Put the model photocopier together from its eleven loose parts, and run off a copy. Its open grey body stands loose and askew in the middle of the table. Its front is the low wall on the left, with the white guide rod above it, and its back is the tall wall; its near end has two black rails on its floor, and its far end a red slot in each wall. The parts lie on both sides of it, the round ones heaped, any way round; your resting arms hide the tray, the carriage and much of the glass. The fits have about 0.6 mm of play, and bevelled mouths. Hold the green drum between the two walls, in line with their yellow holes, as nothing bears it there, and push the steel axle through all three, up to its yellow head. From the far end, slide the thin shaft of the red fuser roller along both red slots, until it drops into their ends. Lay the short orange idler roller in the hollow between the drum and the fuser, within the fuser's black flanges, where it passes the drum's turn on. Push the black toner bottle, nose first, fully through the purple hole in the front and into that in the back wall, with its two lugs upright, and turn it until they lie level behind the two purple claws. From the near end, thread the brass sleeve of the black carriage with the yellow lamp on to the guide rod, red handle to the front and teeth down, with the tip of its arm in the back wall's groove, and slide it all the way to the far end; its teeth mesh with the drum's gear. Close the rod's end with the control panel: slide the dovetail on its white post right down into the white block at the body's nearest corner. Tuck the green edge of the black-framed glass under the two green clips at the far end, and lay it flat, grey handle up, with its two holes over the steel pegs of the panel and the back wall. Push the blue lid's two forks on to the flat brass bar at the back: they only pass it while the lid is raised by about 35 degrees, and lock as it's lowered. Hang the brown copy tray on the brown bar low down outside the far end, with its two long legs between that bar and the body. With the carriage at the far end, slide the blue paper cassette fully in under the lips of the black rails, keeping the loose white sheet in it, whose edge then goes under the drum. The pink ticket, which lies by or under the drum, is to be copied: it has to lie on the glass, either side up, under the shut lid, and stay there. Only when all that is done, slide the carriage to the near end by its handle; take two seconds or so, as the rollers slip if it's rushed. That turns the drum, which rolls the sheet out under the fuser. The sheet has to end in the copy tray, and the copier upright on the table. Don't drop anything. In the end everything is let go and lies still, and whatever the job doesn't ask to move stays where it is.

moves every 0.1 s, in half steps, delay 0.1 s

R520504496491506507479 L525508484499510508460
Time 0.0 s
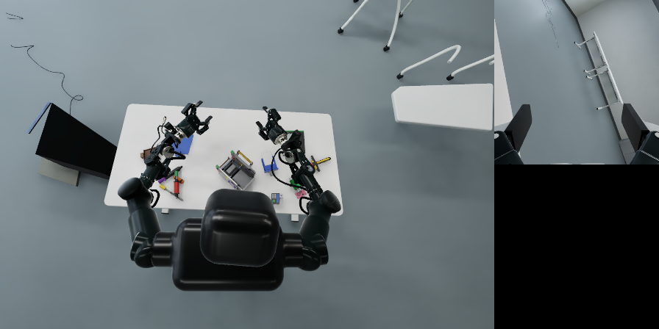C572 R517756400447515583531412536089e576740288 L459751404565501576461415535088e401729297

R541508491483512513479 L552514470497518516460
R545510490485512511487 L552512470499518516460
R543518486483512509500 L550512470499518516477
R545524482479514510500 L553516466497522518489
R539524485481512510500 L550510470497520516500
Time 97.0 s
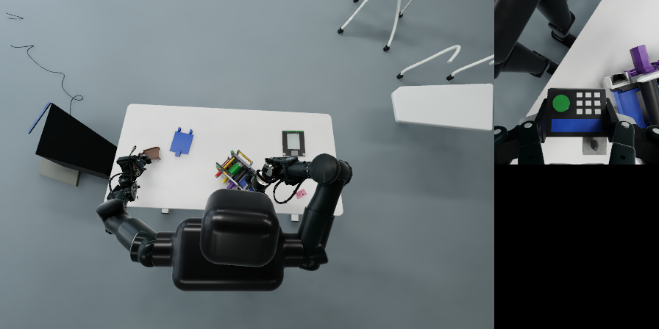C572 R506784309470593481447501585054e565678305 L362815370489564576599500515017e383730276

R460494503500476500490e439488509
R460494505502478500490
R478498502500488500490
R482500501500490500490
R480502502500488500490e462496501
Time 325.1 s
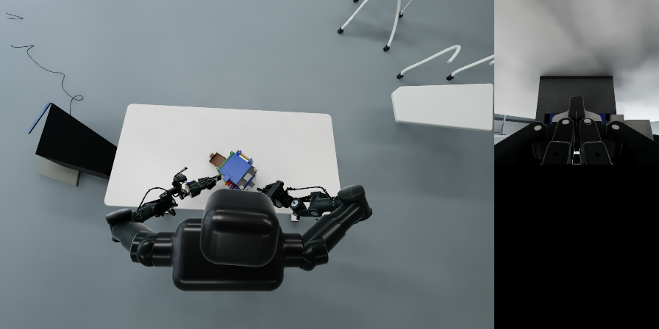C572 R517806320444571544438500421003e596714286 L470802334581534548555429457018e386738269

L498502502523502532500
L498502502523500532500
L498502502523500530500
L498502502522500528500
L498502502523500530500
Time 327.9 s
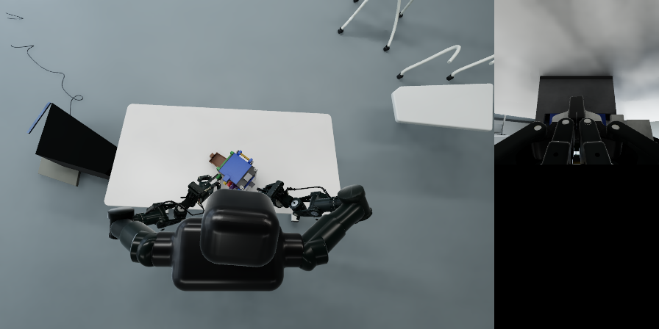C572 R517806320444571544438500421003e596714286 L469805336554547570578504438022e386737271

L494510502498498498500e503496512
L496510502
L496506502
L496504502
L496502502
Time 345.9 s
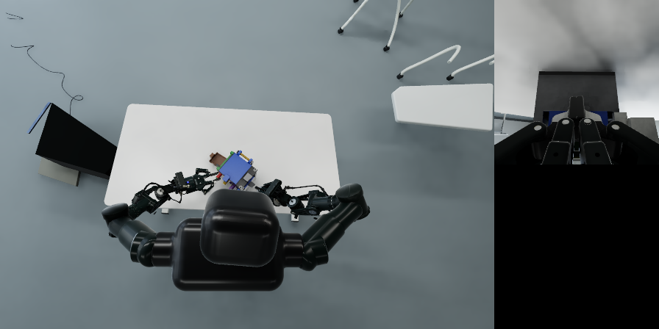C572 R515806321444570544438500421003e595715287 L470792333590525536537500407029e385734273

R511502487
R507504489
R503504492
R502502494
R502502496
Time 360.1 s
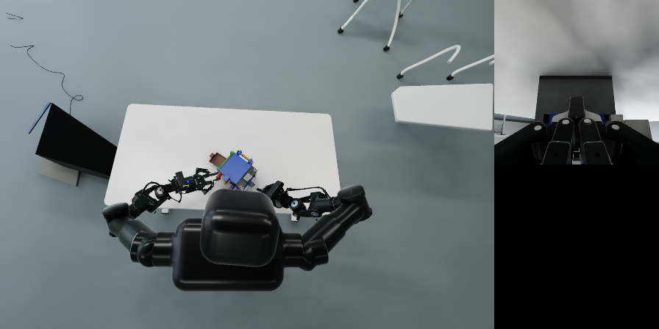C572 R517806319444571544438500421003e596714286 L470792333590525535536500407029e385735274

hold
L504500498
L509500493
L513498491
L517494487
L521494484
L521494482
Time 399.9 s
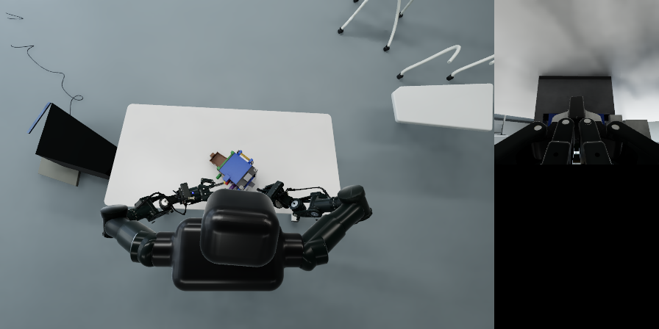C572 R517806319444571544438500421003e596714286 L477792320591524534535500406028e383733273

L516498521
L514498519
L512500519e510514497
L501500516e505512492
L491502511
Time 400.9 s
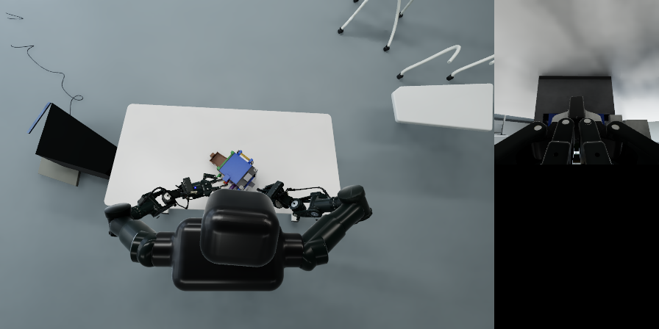C572 R517806319444571544438500421003e596714286 L479792325591524533534499406029e386735274

L483500517
L485500515
L483500517
L485500517
L489500515
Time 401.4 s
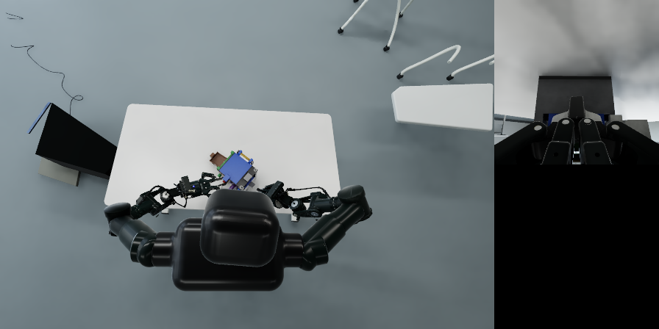C572 R517806319444571544438500421003e596714286 L477792327592524532534499406029e386735274

L489500515
L491500515
L493498511
L498498504
hold
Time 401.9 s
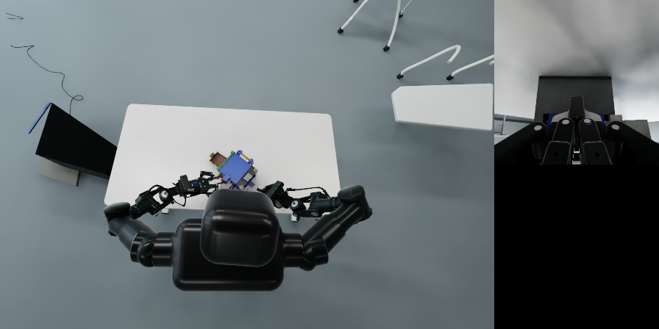C572 R517806319444571544438500421003e596714286 L475792329591524534535500407029e385734275

hold
hold
hold
L498500502
L493500507
L493500507
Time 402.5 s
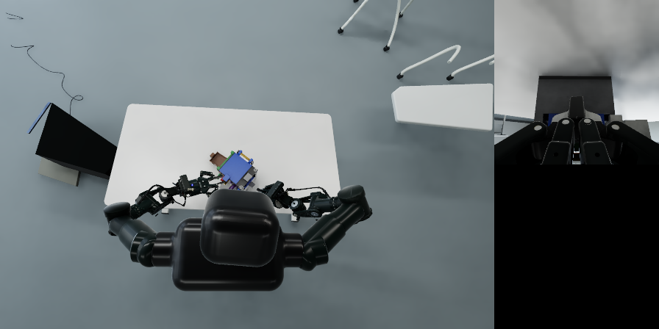C572 R517806319444571544438500421003e596714286 L475792329591524534535500406029e385734275

L496500504
hold
hold
hold
L494500504
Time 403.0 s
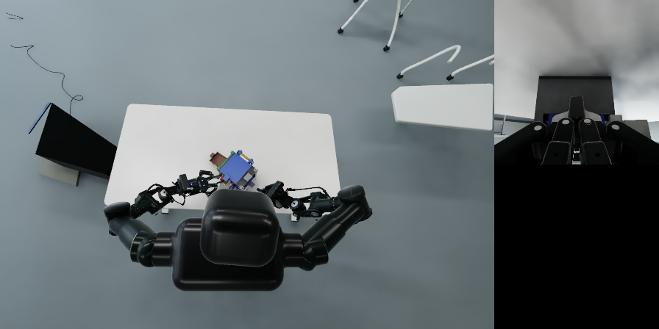C572 R517806319444571544438500421003e596714286 L474792330591524534535500406029e385734275

L491500507
L493500507
L496500504
hold
hold
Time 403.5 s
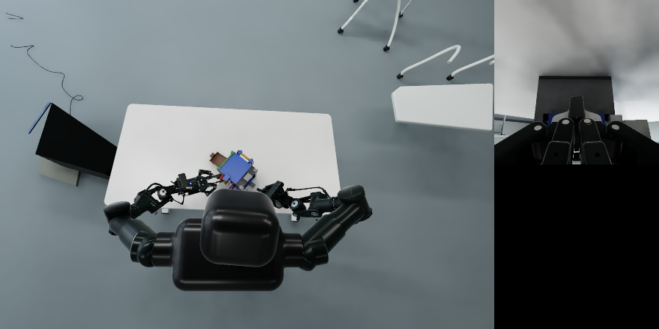C572 R517806319444571544438500421003e596714286 L473792331591524534535500406029e386734275

hold
hold
L494500504
L491500509
L487500509
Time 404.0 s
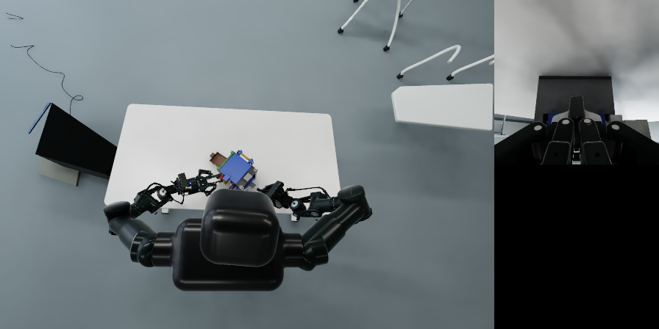C572 R517806319444571544438500421003e596714286 L473792331591524534535500406029e386734275

L489500509
L489500507
L491500507
L494500504
hold
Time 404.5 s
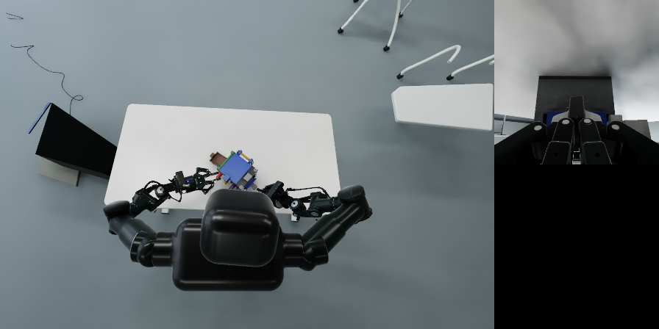C572 R517806319444571544438500421003e596714286 L470792333591524534535500406029e386734276

hold
hold
hold
R496500504500502500500
R491500507
R487500509
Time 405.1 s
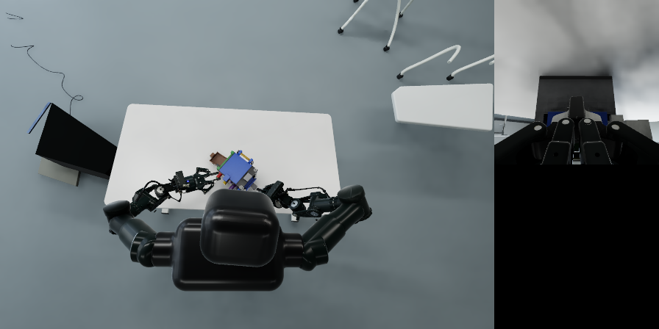C572 R517806319445571544438500422003e596715286 L470792333591524534535500406029e386734276

R489500509
R489500511
R489498511502502500500
R487496511
R487498509
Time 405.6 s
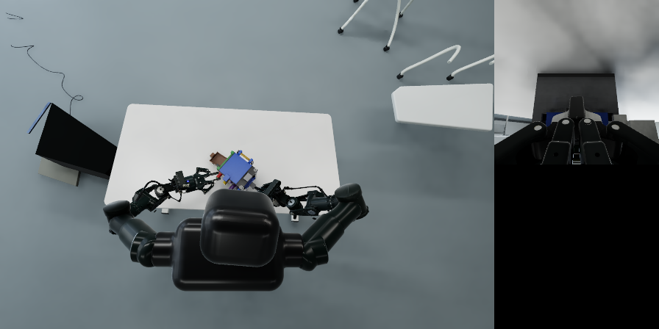C572 R514806321445571545437500422003e594716288 L470792333591524534535500406029e386734276

R491498507
R496498504
R498498504
R498498504
hold
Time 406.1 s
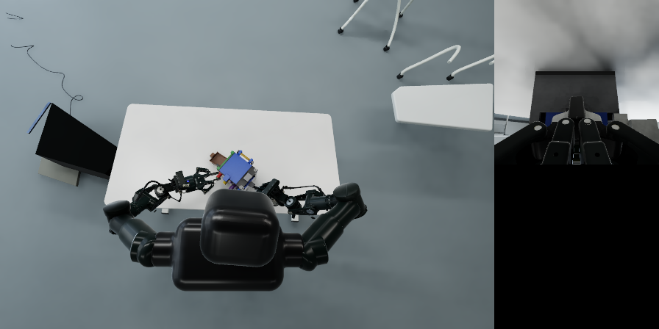C572 R513806322445571545437500422003e594716289 L470792333591524534535500406029e386734276

hold
R506498496
R511498491
R515502487
R511504489
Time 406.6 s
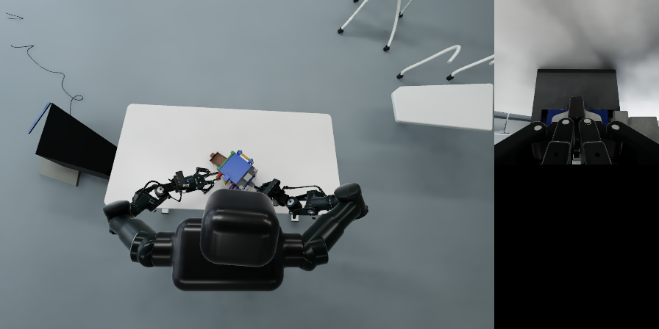C572 R514806322445570545437501422003e594716288 L470792333591524534535500406029e386734276

R509504489
R511502487
R513504485
R513504487
R507504489
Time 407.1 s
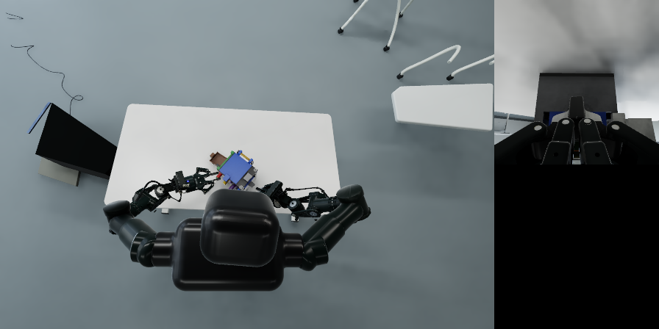C572 R516806320445570545437501422003e596715287 L470792333591524534535500406029e386734276

R503502494
R502502494
R504502496
R504502496
R504504496
hold
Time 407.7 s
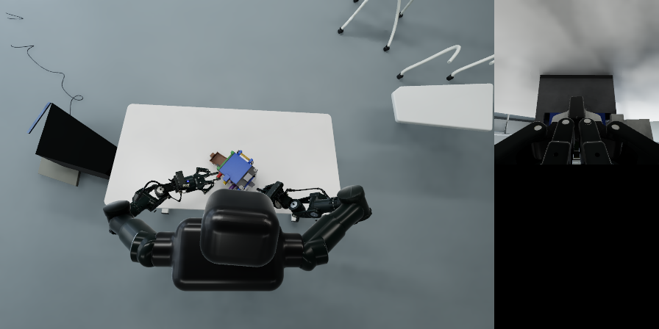C572 R517806319445570545437501422003e596715286 L470792333591524534535500406029e386734276

hold
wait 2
L505502494
L511502489
L517500485
L520500480
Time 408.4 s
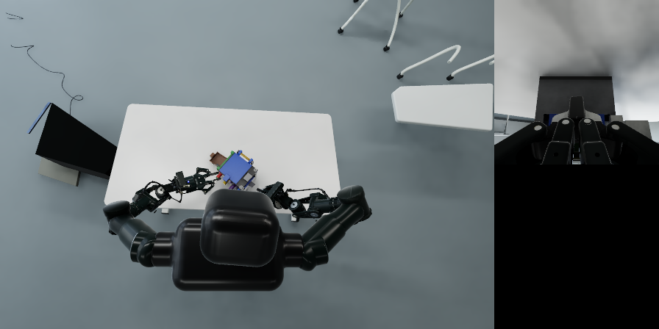C572 R517806319445571545437500422003e596715286 L471792333590524535536501407029e385734276

L524502476
L524504472
L524504470
L524504470496506500500
L520504474496504500500
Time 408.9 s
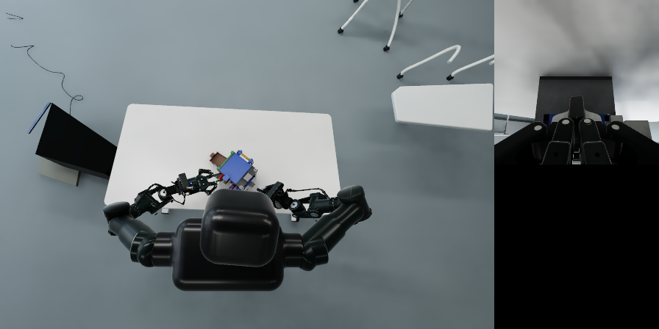C572 R517806319445571545437500422003e596715286 L474791332590524536537501407029e385734275

L518504474e503510488
L520504472e503512488
L522504472498506498500
L518504476498506498500
L512504481
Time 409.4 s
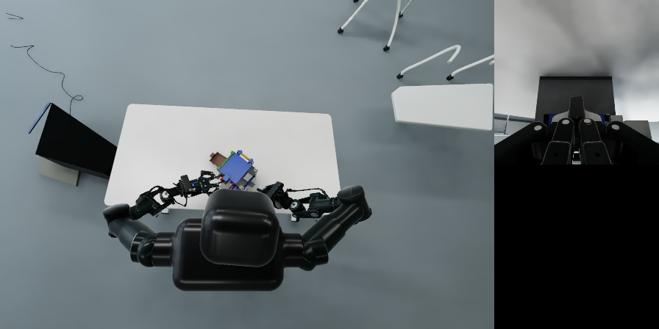C572 R517806319445571545437500422003e596715286 L476791330590524537537501407029e385735273

L512504481
L512504481
L512502481
L510502481
L509504485
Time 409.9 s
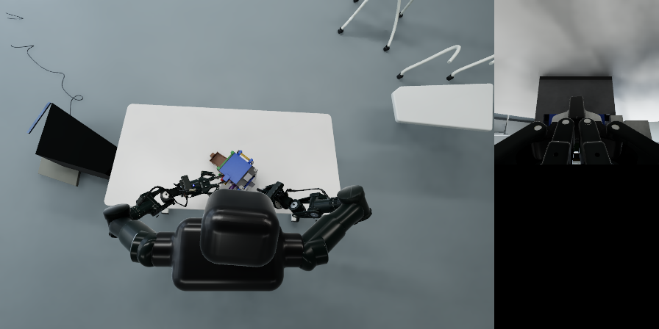C572 R517806319445571545437500422003e596715286 L476791329590524536537501407029e385735273

L507502487
L503502492
L502502496
hold
hold
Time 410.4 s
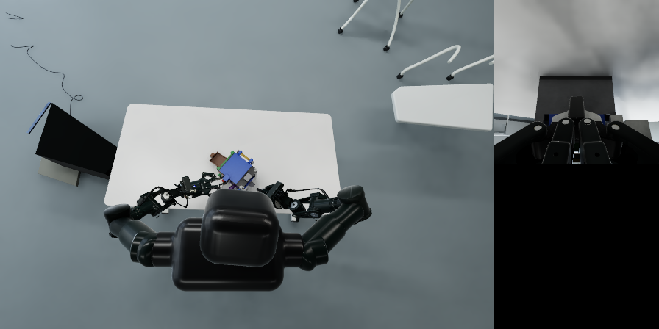C572 R517806319445571545437500422003e596715286 L477792327591524535536500407029e385735273

hold
hold
L487500487
L474500476
L468484481492498499500
L471466492484494497500
